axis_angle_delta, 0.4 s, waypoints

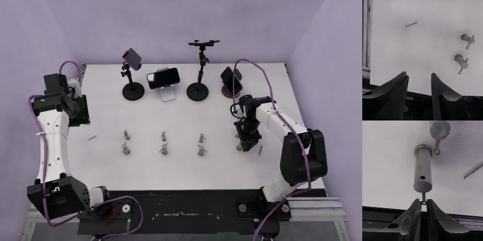R 230 -254 70, -1 0 -100, 17 -99 0, 6. L 266 371 222, 49 10 -87, 21 -98 0, 30. Camera -183 13 960, 52 0 -85, 0 -100 0

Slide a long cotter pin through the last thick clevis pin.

right position: 0.7 0.2 0.0; rotation: -0.15 0.25 0.96 0.5; gripper: 0.0
left position: 0.1 0.0 0.1; rotation: 0.11 -0.99 -0.04 0.2
